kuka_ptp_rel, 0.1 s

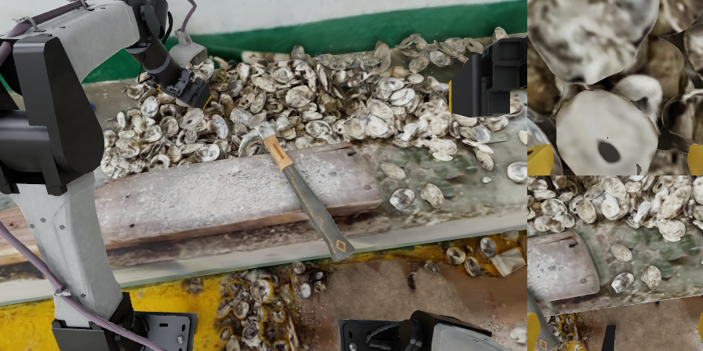R joints -12 77 97 -84 -6 -12, 273 -270 303, 45 1 -89, 3 -100 0, 94. L joints -1 132 111 -55 8 27, 502 203 55, 23 -14 -96, -47 -88 1, 78. Camera 50 -7 545, 44 3 -90, 3 -100 -2

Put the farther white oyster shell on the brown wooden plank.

L: PTP_REL {A1 0.04, A2 0.92, A3 0.64, A4 0.28, A5 0.20, A6 -0.12}
L: GRIP(77.4)
